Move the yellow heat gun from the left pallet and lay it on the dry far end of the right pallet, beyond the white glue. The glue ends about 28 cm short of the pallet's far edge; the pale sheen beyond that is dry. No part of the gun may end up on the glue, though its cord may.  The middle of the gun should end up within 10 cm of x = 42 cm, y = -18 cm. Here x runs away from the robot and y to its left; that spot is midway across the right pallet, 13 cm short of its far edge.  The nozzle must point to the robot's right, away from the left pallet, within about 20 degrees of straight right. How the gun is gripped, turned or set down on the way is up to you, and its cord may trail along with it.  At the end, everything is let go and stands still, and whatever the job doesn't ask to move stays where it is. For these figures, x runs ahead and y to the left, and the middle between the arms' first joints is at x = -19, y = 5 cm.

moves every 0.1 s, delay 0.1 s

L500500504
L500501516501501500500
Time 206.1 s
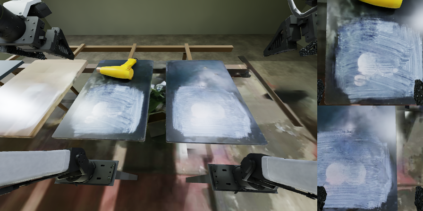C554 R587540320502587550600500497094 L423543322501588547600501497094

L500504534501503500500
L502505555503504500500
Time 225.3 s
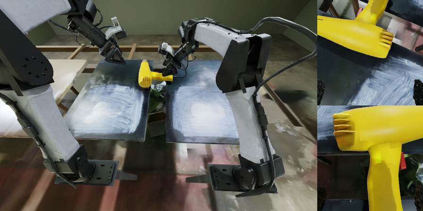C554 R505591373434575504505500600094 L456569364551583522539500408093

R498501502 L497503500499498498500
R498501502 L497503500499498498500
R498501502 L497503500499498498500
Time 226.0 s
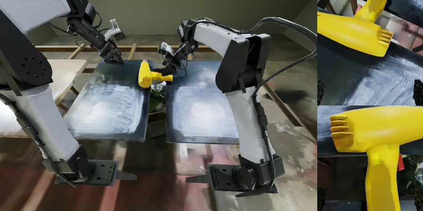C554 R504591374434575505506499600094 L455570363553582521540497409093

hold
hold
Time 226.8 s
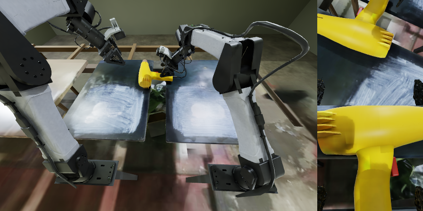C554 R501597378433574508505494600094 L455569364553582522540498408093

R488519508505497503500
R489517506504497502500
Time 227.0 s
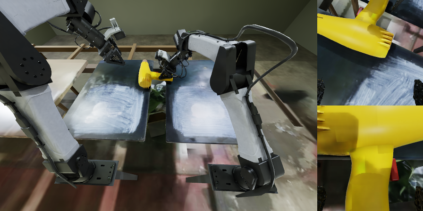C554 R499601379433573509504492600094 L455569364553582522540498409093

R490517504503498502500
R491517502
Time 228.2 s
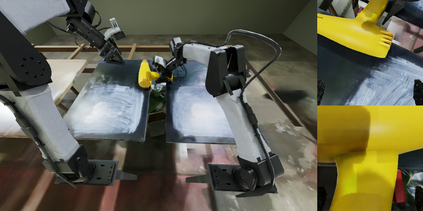C554 R494609381431572511503488599094 L455569364553582522540498409093

R500504498
R500504498
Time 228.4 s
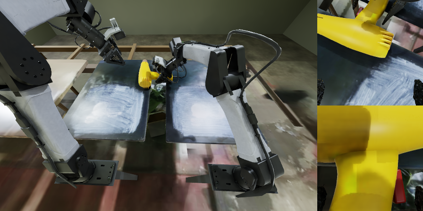C554 R494609381431572511503488599094 L455569364553582522540498409093

R500503499
hold
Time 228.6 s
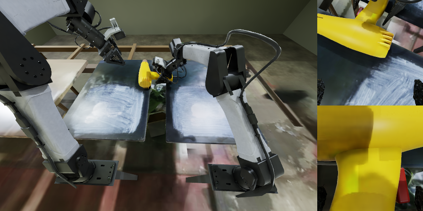C554 R495610381432572510503488599094 L455569364553582522540498409093

hold
hold
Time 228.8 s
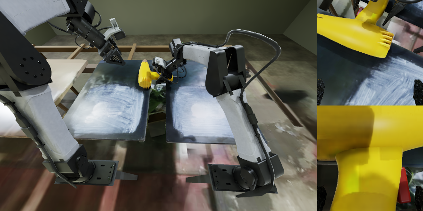C554 R495610381432572510503489599094 L455569364553582522540498409093

R499499500500499501460
R499498501501499501460
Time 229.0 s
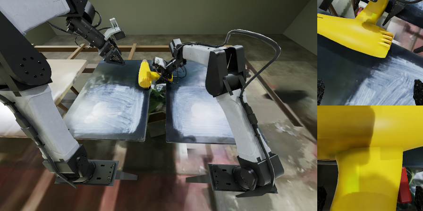C554 R495610380432572510503489599084 L455569364553582522540498409093

R499497501501499501465
R499497501501499501471
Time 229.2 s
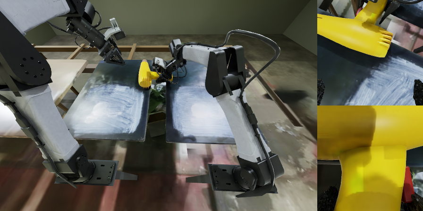C554 R495611380432572510502489599069 L455569364553582522540498409093

R499497501501499501471
R499497501501499501471
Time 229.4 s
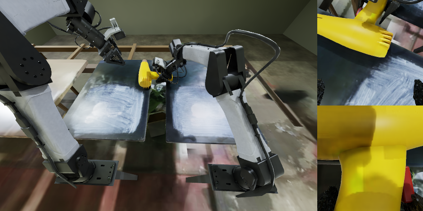C554 R495611380432572510502489599069 L455569364553582522540498409093

R500492501
R500486501
R502477500
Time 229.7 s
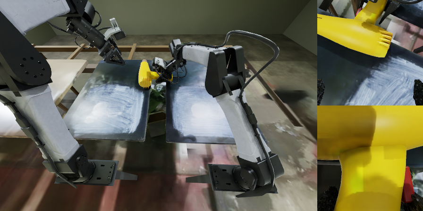C554 R495611380431572509502489599069 L455569364553582522540498409093

R504468500
R512456498
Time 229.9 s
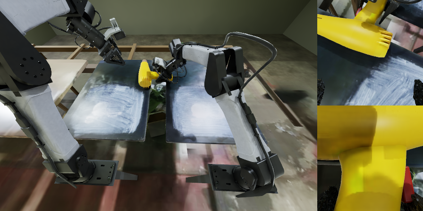C554 R495611380432573509502490600069 L455569364553582522540498409093

R519444496
R514445497504499503490
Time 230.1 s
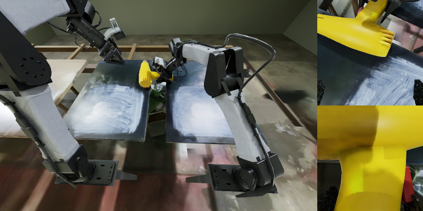C554 R496610379434575507502493600069 L455569364553582522540498409093

R511447500505500504490
R507447502506500505490
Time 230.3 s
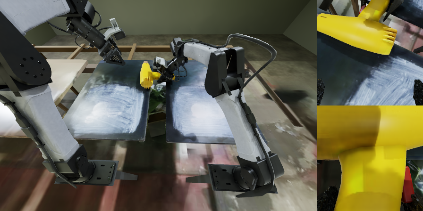C554 R497610378434575505501494600069 L455569364553582522540498409093

R505448502507500505490
R505447503507500505490
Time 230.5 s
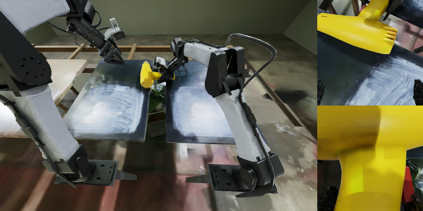C554 R498610378434575505501494600069 L455569364553582522540498409093

R505447503507500505490
R504448503507500505490
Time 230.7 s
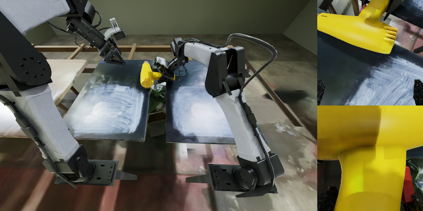C554 R498610378434575505501495600069 L455569364553582522540498409093

R501449504508500505490
R496451506509499505490
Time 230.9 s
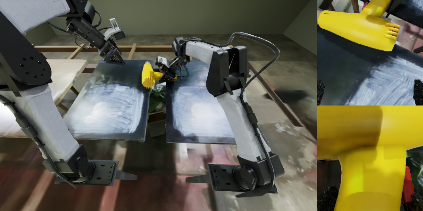C554 R501608378435576504502497600069 L455569364553582522540498409093

R492457505509499505490
R492469503507498505490
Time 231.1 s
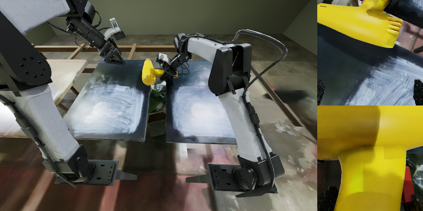C554 R501603379434575507503494600069 L455569364553582522540498409093

R493484501504498504490
R494498501501499503490
